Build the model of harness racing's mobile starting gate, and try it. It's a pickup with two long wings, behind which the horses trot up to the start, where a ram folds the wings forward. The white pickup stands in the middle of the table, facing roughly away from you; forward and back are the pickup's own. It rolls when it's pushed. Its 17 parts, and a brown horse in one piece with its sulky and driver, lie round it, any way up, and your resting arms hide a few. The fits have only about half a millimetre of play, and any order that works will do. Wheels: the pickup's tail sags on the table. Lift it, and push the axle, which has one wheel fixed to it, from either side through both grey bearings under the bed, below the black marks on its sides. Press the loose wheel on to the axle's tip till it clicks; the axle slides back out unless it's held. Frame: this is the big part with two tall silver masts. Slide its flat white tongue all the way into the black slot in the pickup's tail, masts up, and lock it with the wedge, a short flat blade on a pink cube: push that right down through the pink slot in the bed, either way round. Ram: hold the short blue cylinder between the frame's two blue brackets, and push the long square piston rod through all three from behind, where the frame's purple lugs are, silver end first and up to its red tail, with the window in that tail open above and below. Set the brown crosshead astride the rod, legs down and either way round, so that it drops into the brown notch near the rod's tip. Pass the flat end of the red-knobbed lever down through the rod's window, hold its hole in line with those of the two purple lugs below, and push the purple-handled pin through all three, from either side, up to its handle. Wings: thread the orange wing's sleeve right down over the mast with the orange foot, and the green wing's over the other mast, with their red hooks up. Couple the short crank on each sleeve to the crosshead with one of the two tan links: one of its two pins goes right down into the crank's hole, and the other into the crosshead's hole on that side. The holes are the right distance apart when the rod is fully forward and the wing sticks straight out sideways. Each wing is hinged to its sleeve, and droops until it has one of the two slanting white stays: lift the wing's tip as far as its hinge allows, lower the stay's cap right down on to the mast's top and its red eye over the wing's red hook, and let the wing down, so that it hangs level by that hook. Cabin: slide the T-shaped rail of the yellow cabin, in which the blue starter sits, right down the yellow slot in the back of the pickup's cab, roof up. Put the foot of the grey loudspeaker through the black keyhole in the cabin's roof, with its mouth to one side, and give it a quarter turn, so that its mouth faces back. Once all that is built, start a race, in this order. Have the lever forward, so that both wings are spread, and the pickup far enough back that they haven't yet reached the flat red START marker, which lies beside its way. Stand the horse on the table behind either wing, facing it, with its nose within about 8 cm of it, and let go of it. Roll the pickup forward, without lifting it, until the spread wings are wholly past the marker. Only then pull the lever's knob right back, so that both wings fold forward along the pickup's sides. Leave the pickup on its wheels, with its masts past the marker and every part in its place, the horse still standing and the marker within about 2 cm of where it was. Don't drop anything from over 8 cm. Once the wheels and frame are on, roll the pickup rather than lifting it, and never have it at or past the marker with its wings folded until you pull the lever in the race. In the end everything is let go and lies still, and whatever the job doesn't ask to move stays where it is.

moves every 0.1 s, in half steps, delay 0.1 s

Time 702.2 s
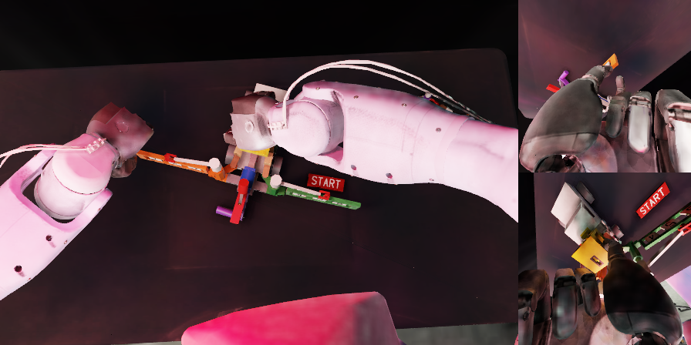C578 R501699315504593536598503480054e578608267 L443704304480598510519494598016e395629216

hold
hold
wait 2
R500500500500500500514
R500500500500500500514
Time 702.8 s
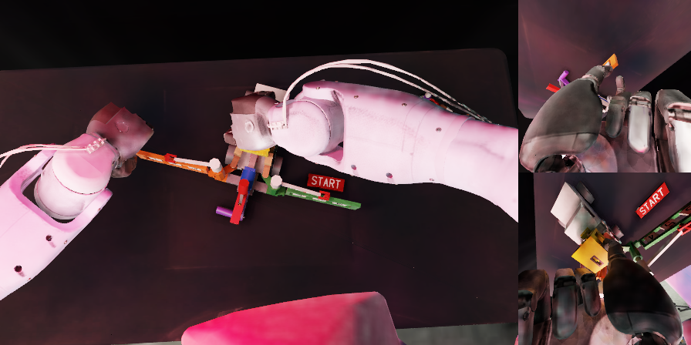C578 R501698315504593536598503480054e578607267 L443704304480598510519494598016e395629216

R500500500500500500514
hold
hold
hold
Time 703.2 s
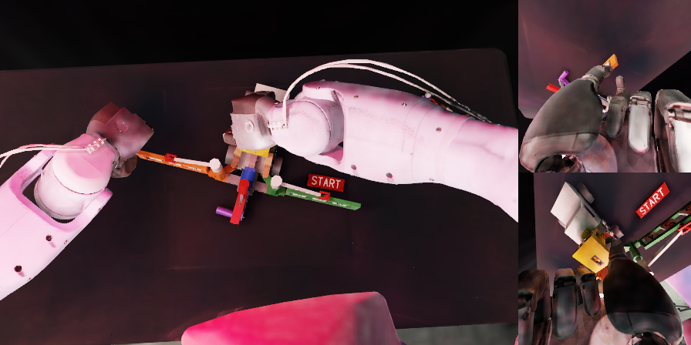C578 R501698315504593536598503480063e579607267 L443704304480598510519494598016e395629216

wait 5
R507462493500502500500
R512424487
R536424491500510500495
R557438494500516500495
R549462498500512502492
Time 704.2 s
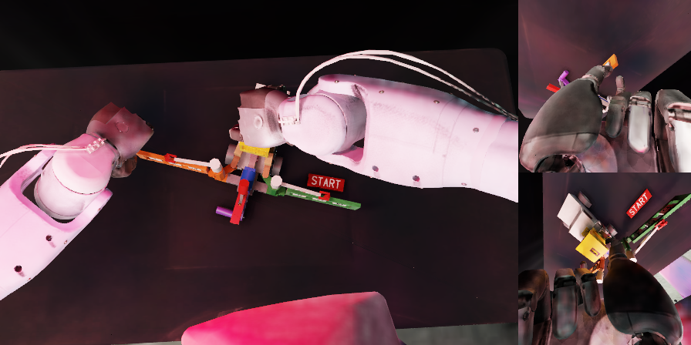C578 R506685312506593536597503475062e585600263 L443704304480598510519494598016e395629216

R530482500500508502494
R525490497500506500493
R526490499500506500495
R528494500500506500492
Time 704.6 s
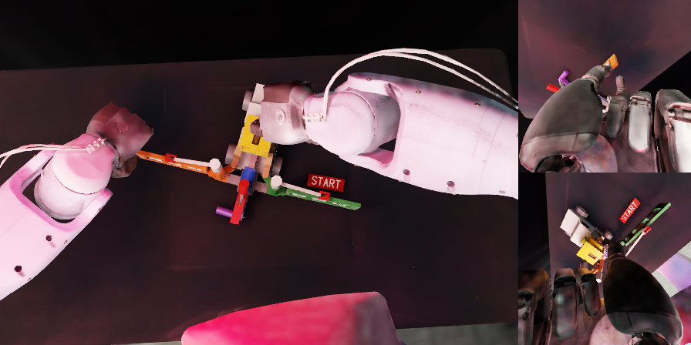C578 R513681312508593535595504469050e592597260 L443704304480598510519494598016e395629216

R528498500500508500495
R526502499500508500492
R527506497500506500494
R527508497500506500500
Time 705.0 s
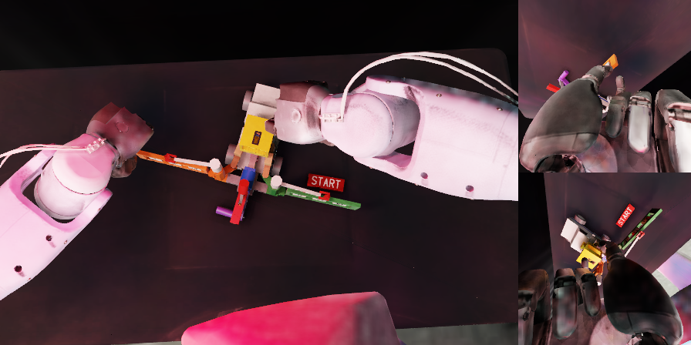C578 R519681312509593534593504464038e596596258 L443704304480598510519494598016e395629216

R526508499500506500500
R526508499500506500500
R526508499500506500500
R526510499500506500500
